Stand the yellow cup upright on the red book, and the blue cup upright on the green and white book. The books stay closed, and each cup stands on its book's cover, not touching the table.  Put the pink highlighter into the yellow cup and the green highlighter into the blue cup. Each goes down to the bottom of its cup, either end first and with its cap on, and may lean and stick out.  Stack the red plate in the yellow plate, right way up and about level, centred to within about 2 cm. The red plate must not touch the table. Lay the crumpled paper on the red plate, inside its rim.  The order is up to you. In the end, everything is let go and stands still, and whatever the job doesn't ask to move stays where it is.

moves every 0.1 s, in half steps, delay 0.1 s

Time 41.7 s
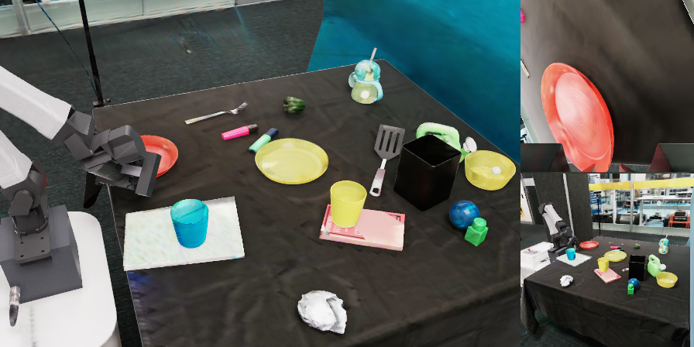C538 R415696501517576563477566428023

R502532512
R501528506
R500524504496504500500
R498524505494504501500
R496524505494502501500
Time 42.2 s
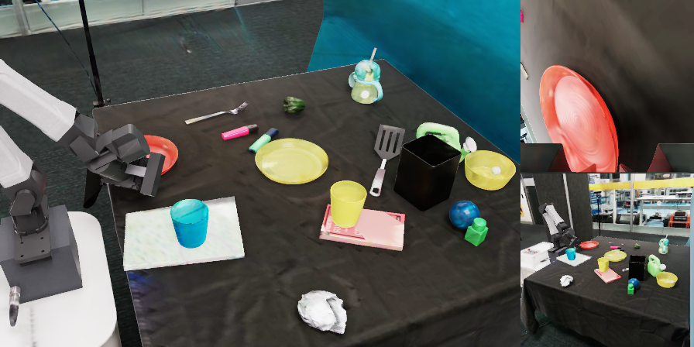C538 R416698504517575564478566428023

R494526506495502503500
R496526505495504503500
R496526505495504503500
R493522499495504503500
R493520495495504503500
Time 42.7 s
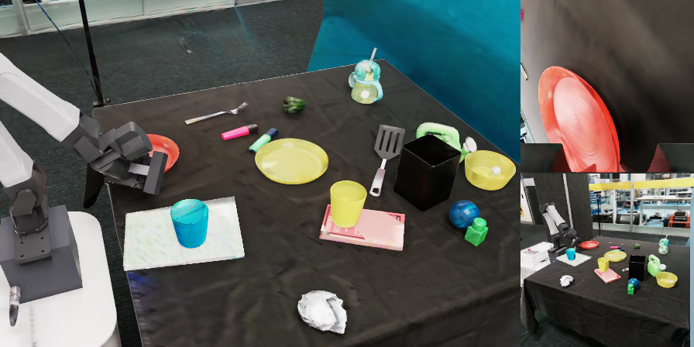C538 R417700507517575564479566428023

R491520491493504504500
R489520492493502504500
R489520492493502504500
R488518491493502504500
R489516492495502503500
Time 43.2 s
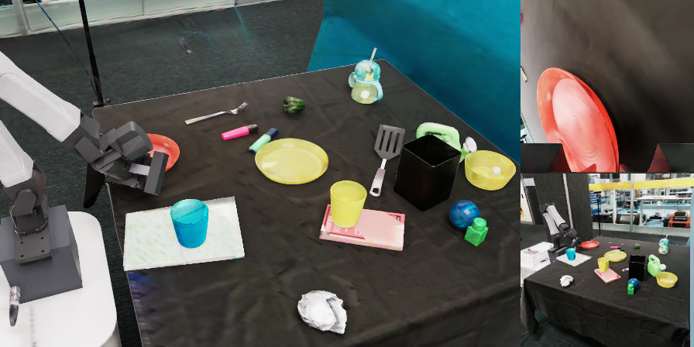C538 R417700507518575563478566428023

R492512493
R496506497
hold
hold
hold
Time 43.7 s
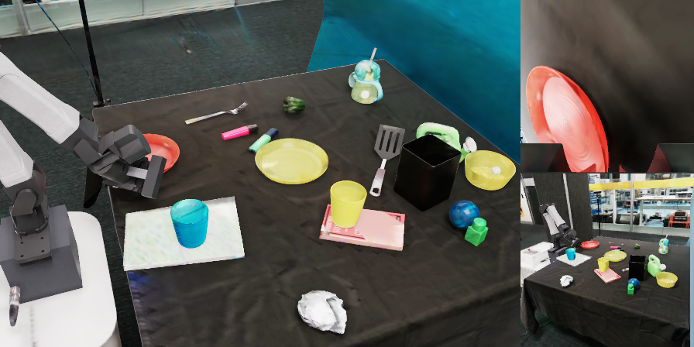C538 R416702506517577562477564427023

R502498504
R503496505
R505496509
R507496508
R508496507
R509496504
R509494504
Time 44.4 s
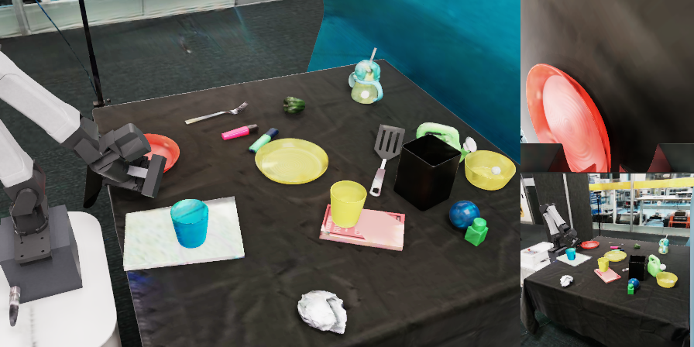C538 R416703507516577562477564427023

R508494502
R508494502
R508494502
R508494502
R508494502
R505496502
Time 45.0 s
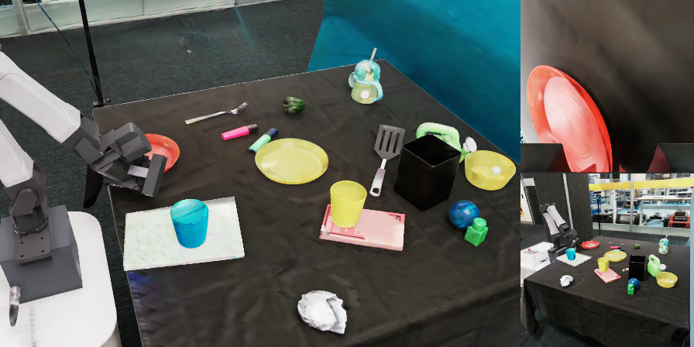C538 R416702507517577562476564427023

hold
hold
hold
R500500500500500500476
R500500500500500500476
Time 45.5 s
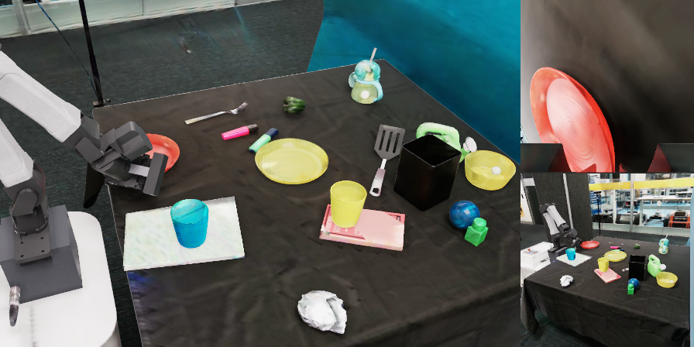C538 R417702507517577562477564427017

R500500500500500500489
hold
hold
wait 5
R500476500
R500452500
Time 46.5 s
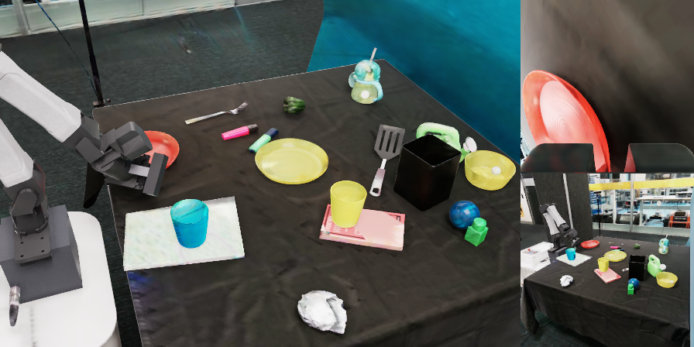C538 R417702507517577561476564427003

R506426499
R511412499502502499497
R525432495499504503497
R533456493498506508497
R552484490497508511497
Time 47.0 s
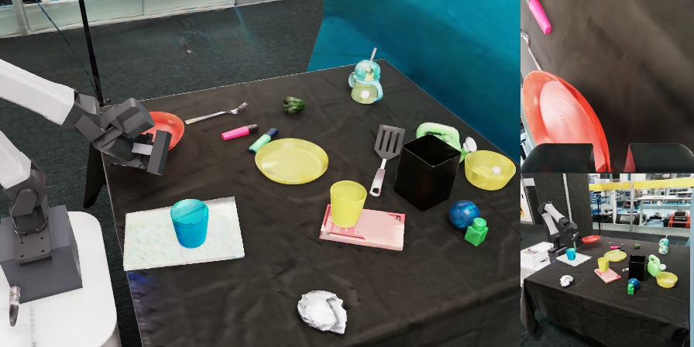C538 R424687509522575562479566428003

R565500489497510511497
R575506491499510507497
R581504494499510503497
R587500496500510500497
R594496496500510496497
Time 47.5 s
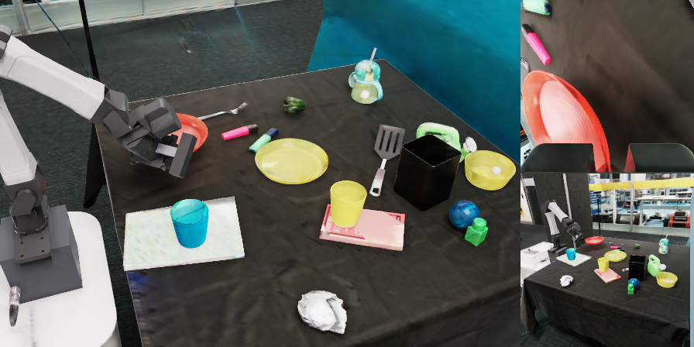C538 R436688508520578559470563428003

R598496496502512495497
R597498494500512496497
R597500494501512497497
R596502492499514498497
R596502492499514498497
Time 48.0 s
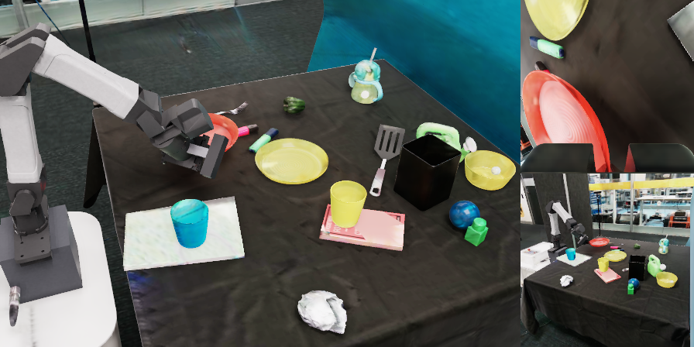C538 R455688508524577559467564430003

R595502491499514498497
R595504491497514499497
R594506489498516501497
R592506488496516502497
R586510487497516504497
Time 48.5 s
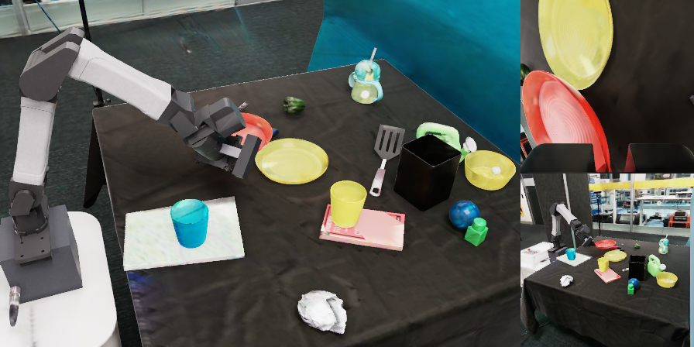C538 R475688509530576557464565433003

R585510485497516506497
R584512486498516508497
R584514486498516508497
R576514485498514508497
R551514485498512508497
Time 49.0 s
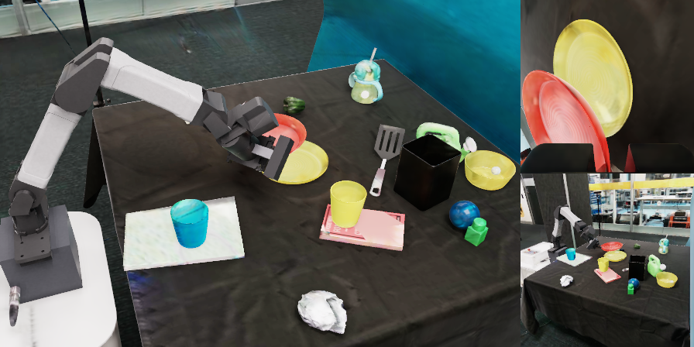C538 R494688509536576555460565436003

R540520485498510508497
R531524485497510511497
R534528488498510508497
R526534486498508508497
R516534487498508508497
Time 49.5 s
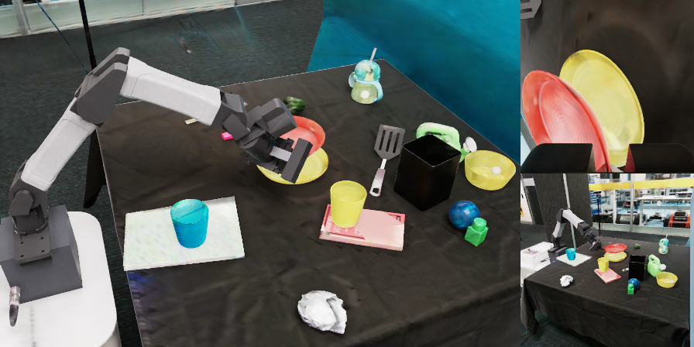C538 R504689508537576553457565437003

R510534485497506506497
R508526486498506505497
R508524486497504504497
R509524488
R509526488
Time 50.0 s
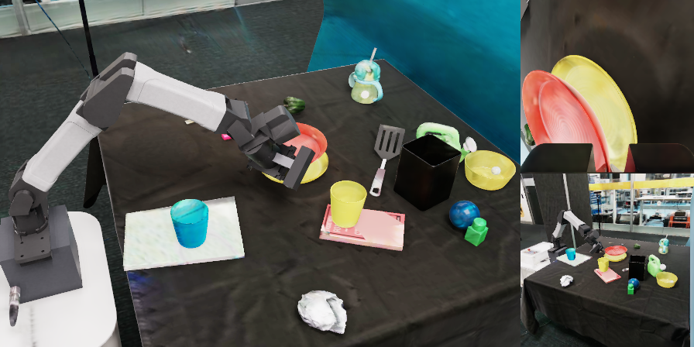C538 R504693508536577552454563438003

R509528488
R509524488
R509520488
R507516487
R507516487
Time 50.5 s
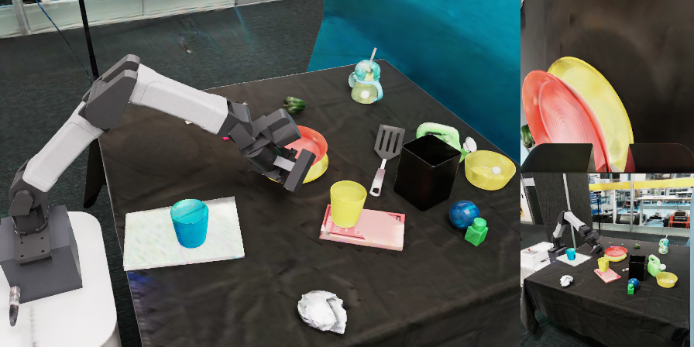C538 R505695508536578552454563438003

R505516488
R503516489
R501514493
R498510496
R496506500
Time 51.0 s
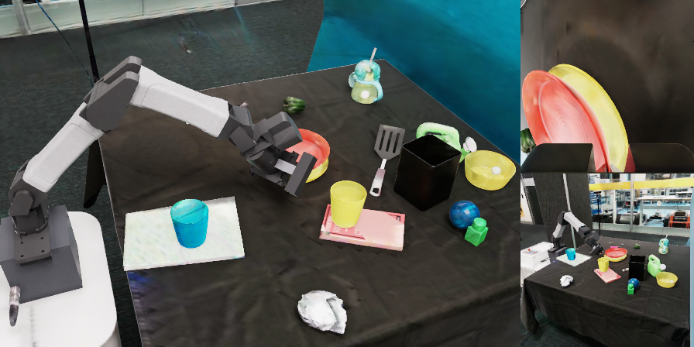C538 R506696507537578551453563438003

R496504502
R496504500
R496504500
R496504502
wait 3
R498500501500500500537
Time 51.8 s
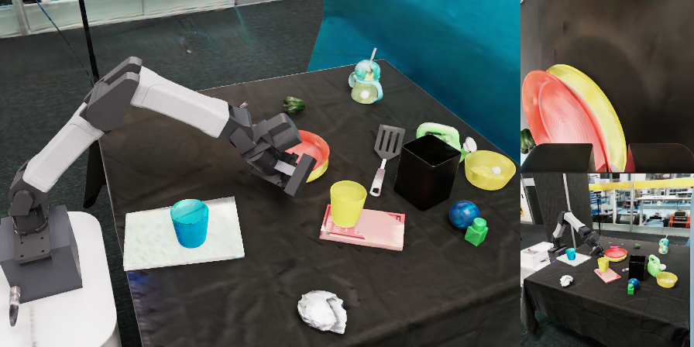C538 R506697506536578551453563438003

R498500501500500500537
R498500501500500500531
R498498501500500500510
hold
hold
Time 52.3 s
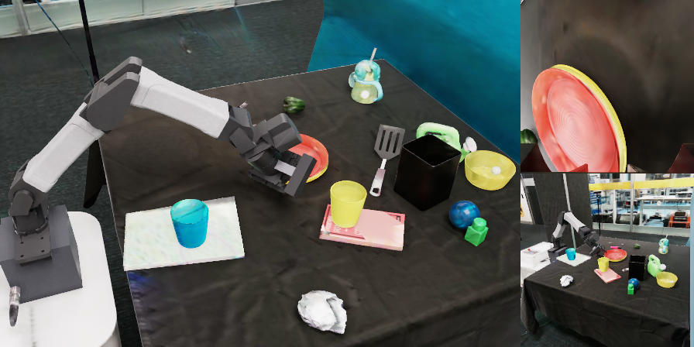C538 R506697506537578551453563438040

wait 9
R491478491
R481456483
R466442492495492496500
R457426501491486489500
R448432526484476479500
R442452544477470474500
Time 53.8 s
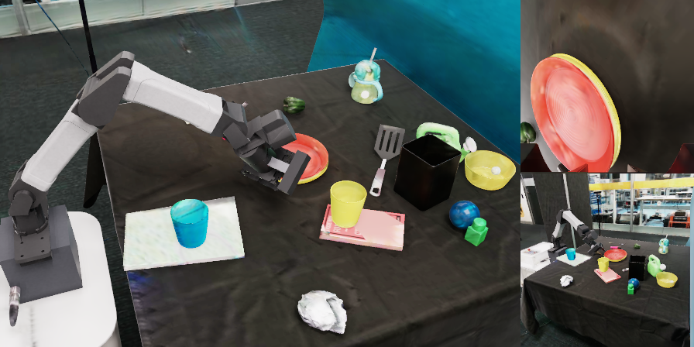C538 R501693505535579550454561436040

R436476565471464473500
R439488572470460471500
R454488569468462467500
R467482564468464463500
R479476566469464460500
